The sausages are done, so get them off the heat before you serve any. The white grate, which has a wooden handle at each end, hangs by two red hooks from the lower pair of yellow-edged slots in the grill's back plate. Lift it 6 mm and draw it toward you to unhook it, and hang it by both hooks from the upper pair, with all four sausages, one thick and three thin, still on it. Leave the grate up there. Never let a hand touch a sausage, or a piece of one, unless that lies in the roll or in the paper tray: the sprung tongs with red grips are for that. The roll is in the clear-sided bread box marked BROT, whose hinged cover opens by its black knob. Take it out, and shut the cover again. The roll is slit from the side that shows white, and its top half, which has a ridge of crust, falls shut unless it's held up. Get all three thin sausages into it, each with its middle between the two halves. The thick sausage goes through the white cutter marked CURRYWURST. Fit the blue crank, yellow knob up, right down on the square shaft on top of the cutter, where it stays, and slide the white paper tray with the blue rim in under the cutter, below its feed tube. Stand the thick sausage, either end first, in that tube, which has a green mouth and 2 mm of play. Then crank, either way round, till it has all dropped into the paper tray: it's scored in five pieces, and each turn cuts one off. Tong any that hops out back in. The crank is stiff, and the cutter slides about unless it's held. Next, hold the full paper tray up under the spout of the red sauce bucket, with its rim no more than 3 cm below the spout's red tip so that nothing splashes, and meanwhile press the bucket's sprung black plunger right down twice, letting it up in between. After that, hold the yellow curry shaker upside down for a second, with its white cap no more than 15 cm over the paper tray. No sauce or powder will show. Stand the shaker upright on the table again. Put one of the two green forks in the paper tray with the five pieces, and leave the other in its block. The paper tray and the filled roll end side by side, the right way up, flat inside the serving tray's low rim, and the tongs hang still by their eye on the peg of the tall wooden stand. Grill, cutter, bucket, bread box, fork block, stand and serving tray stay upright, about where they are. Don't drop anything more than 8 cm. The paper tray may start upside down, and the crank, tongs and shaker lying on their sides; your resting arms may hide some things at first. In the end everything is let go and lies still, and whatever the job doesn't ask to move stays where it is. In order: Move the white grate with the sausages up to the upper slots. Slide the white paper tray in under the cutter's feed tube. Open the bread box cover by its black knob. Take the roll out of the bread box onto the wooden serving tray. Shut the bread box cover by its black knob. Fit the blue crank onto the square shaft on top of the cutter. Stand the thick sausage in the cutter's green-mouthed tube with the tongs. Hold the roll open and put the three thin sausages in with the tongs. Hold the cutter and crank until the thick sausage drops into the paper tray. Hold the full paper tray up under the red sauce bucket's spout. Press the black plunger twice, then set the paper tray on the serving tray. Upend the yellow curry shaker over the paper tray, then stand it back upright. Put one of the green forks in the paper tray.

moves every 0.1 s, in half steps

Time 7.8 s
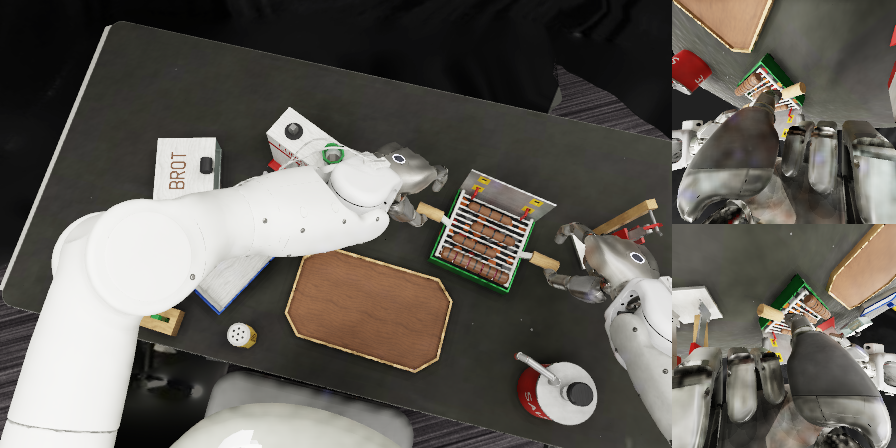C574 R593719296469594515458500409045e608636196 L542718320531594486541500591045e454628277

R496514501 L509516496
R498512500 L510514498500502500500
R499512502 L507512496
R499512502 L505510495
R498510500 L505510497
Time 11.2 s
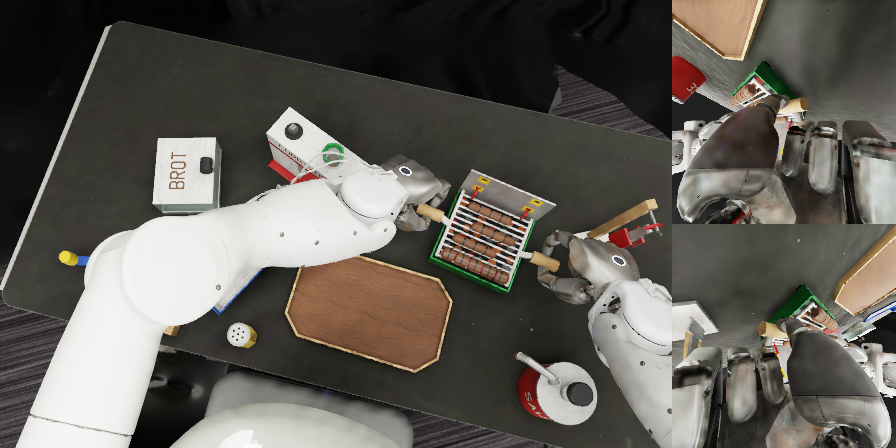C574 R592727297468594514458500409018e607640200 L545727318531594485543500590018e458637275

hold
hold
R502500500500502500484 L500500500500498500484
R502500500500502500484 L500500500500498500484
R500500500500500498487 L500500502500500500487
R500500500500500498487 L500500502500500500487
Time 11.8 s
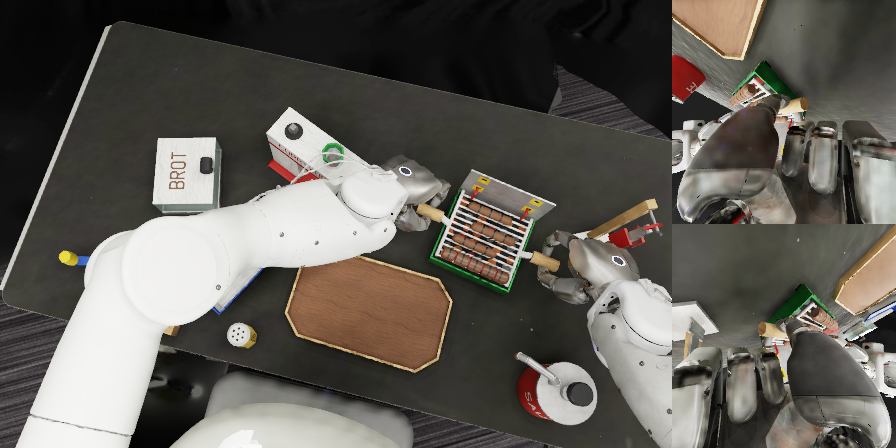C574 R592727297468594515458500409017e607640200 L545727318531594485542500591017e458637275

R502500500500500500487 L500500500500500502487
hold
hold
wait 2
R500496500 L498496500
R500492500 L498494500
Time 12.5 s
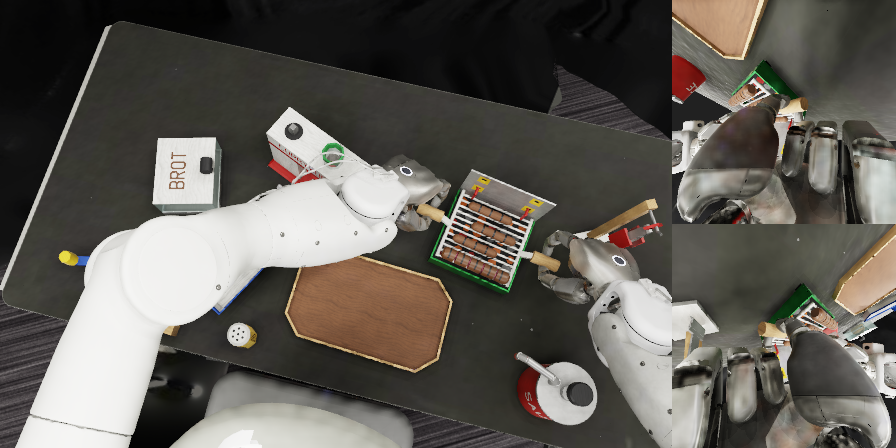C574 R592727297468594514458500409017e607640199 L545726318531594485542500591017e458636275

R500492500 L500492500
R500492500 L500492500
R497494495 L497494497
R495498489 L494498491
R495498489 L493498489
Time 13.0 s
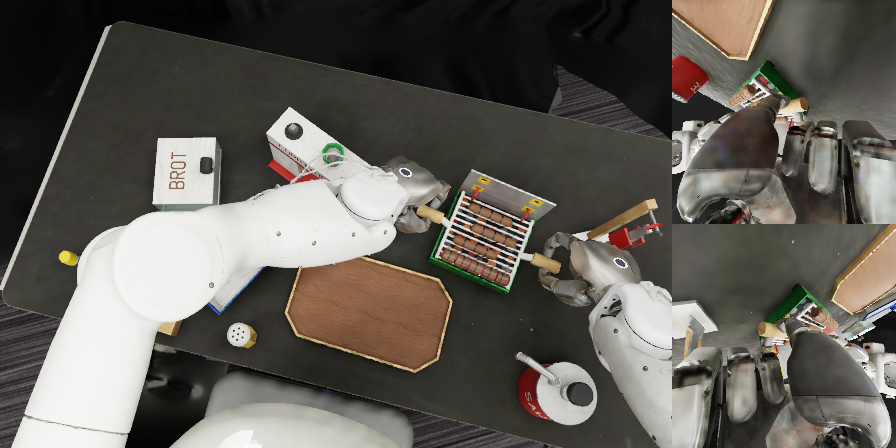C574 R591725296468594514458500409017e607638198 L545725317531594485542501591017e456634276

R495498489 L493498489
R496492491 L496492493
R499484494 L497484497
R500478498 L498478500
R500474500 L498474500
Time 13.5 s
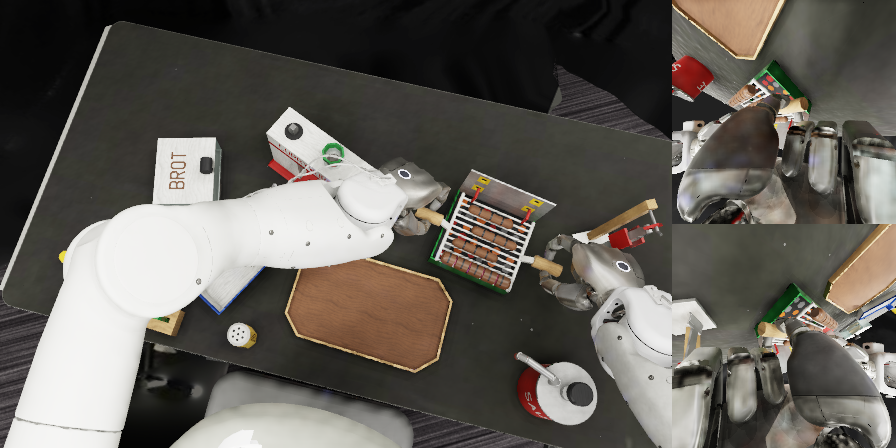C574 R590722294468594515458500409017e609637195 L544721315531594485543500591017e454631277

R500472500 L500472500
R500472500 L500472502
R500478502 L499478502
R500484502 L499482504
R503492503 L501490506
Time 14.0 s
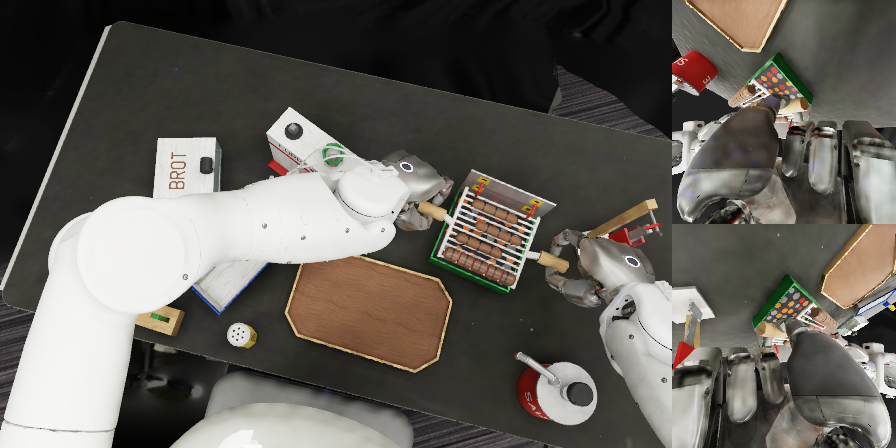C574 R590716295468594515458500409017e609635193 L544715316531594485543500591017e453627278

R503498505 L504498507
R503500505 L503500505
R501500504 L501500504
R501500506 L501500506
R504500507 L504500507
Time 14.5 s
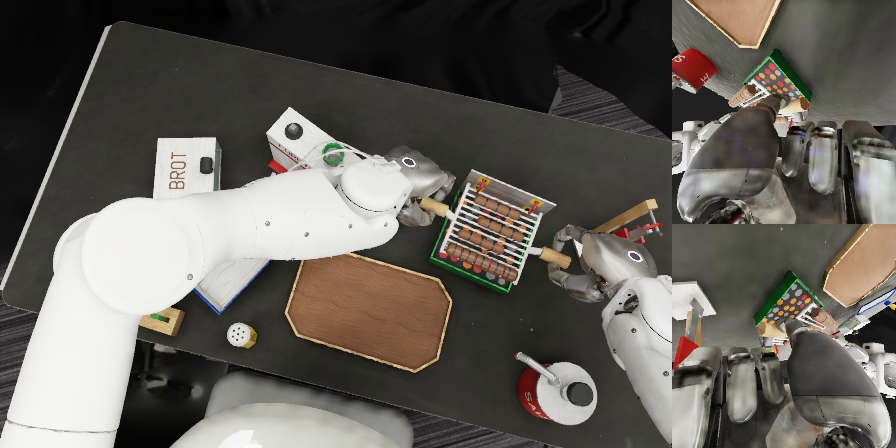C574 R591715296468594515458500409017e609634195 L545715317531594485542500591017e454628277

R503502505 L504500507
R501502504 L501502504
R500504502 L500504502
R500506500 L500506502
R500504500 L500506500
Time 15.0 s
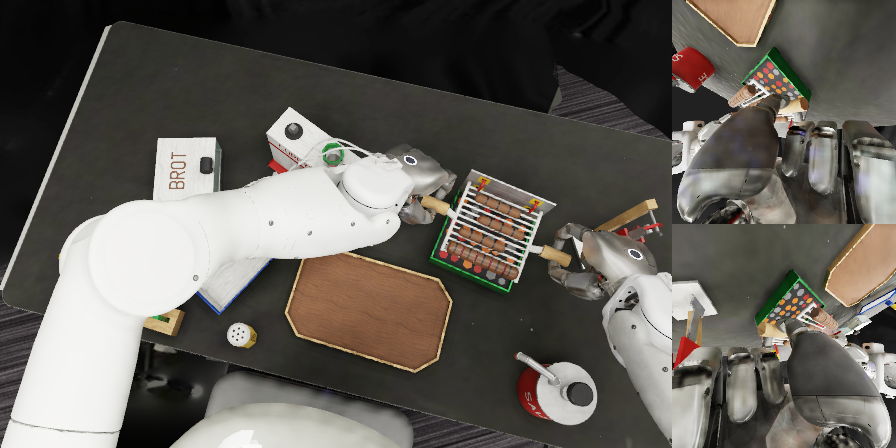C574 R592716297468594514458500409017e608635196 L545716318531594485542501591017e454629277

R500506500 L500506500
R498508500 L500508500
R498506500 L500506500
hold
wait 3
R500500500500500500509 L498500500500500498509
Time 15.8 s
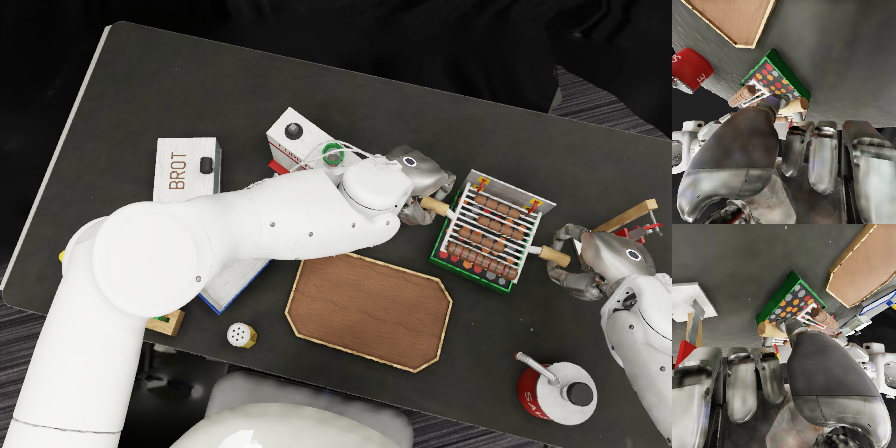C574 R592717297468594515458500409017e608635196 L545717318531594485542500591017e455629277

hold
hold
hold
hold
R500500500500500500514 L500500500500500500514
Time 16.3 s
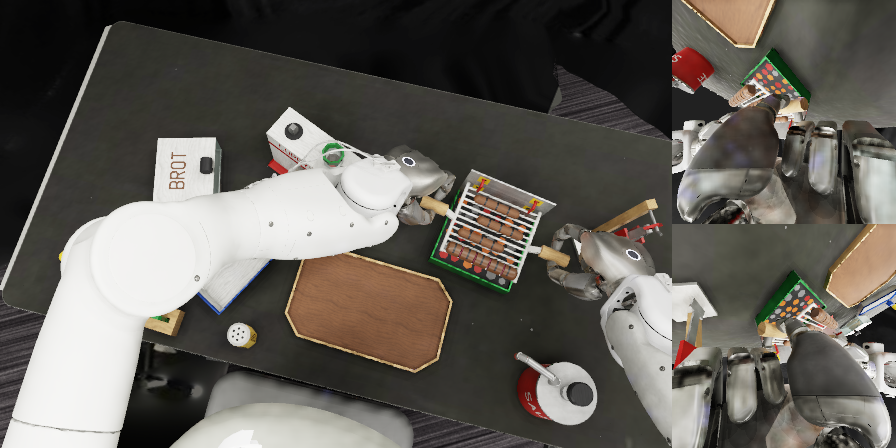C574 R592717297469594515458500409018e608635196 L545717318531594485542500591018e454629277

R500500500500500500505 L500500500500500500505
R500500500500500500504 L500500500500500500504
hold
hold
hold
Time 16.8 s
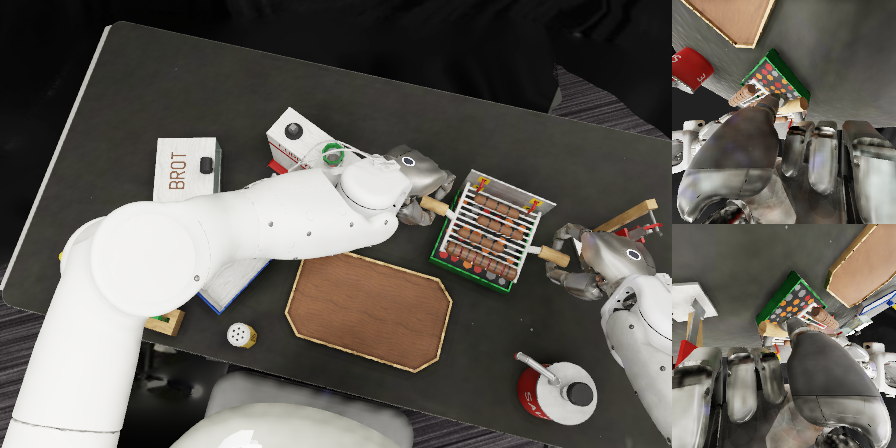C574 R592717297469594515457500410023e608635196 L545717318531594485542500591023e454629277

hold
R500500500500500500520 L500500500500500500520
R500500500500500500520 L500500500500500500520
R507462496500500500509 L493462504500500500509
R515426492 L485426508
